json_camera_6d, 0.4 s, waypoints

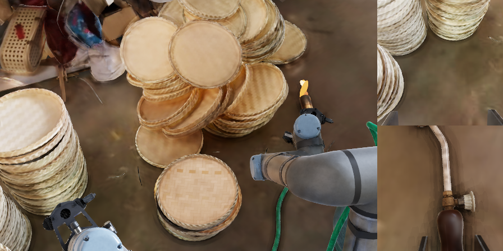R 402 75 1657, 19 24 95, 90 35 -26, 50. L -239 264 1026, -31 21 93, 78 -50 38, 88. Camera 1408, 0 -60 -80
{"right": {"position": [0.402, 0.075, 1.657], "rotation": [0.396, -0.906, 0.151, 0.899, 0.349, -0.263], "gripper": 0.050}, "left": {"position": [-0.239, 0.264, 1.026], "rotation": [-0.541, -0.841, 0.004, 0.780, -0.500, 0.377], "gripper": 0.088}}

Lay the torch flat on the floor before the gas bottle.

{"right": {"position": [0.405, 0.080, 1.682], "rotation": [0.394, -0.907, 0.150, 0.901, 0.347, -0.261], "gripper": 0.051}, "left": {"position": [-0.239, 0.264, 1.026], "rotation": [-0.541, -0.841, 0.004, 0.780, -0.500, 0.377], "gripper": 0.088}}
